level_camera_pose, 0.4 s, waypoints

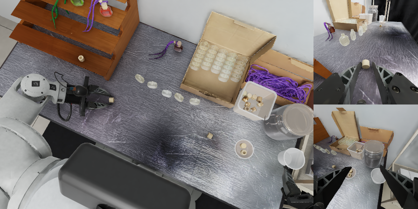R 410 645 -35, 1 58 82, 100 3 -4, 82. L -181 810 212, 86 50 -1, -2 0 -100, 33. Camera 823, 0 97 23, 100 0 0
R602661241501558582600503496082 L455702303586550499498500400033

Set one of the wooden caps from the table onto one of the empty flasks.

L455703303586551498498500400011
